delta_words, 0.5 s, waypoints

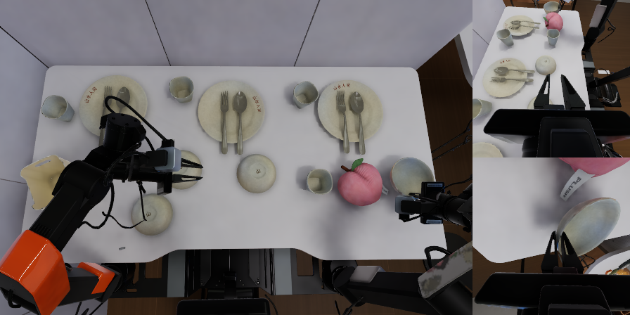R 508 796 75, -2 96 28, -1 -28 96, 7. L -70 638 114, 86 51 0, 1 -1 -100, 22. Camera 850, 2 97 23, 100 -2 0

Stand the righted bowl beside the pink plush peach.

R right 6 down 19 away 2 tipright 1 close 7 L right 0 close 1
